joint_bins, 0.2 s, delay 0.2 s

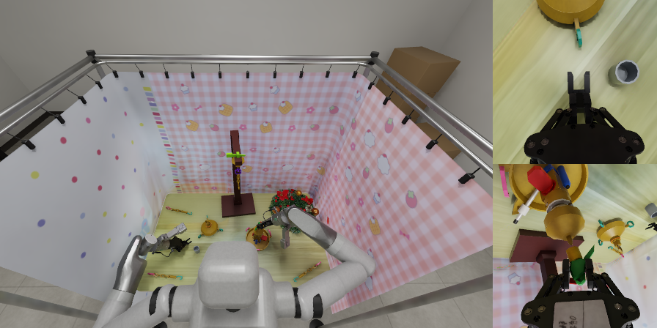R joints 67 63 -59 -121 -38 -64 46, 364 -111 207, 23 48 -85, -61 75 25, 19. L joints 30 55 -22 -118 -11 41 -61, 324 315 54, 37 -43 -83, -77 -64 -1, 8. Camera -113 -31 1173, 69 0 -72, 0 -100 1

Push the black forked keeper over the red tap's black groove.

138 131 114 128 120 132 116 27 128 128 128 128 128 128 128 0
